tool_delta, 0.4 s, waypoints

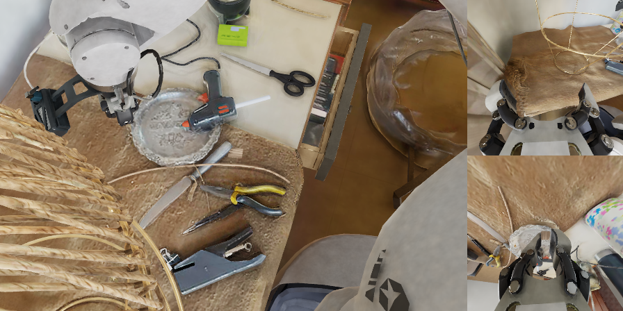R -189 694 357, -13 99 5, -35 -9 93, 15. L -122 616 -251, -80 26 54, 55 -1 83, 126. Camera 766, -1 93 38, 100 1 0

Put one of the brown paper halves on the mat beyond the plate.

R532522524499503489494
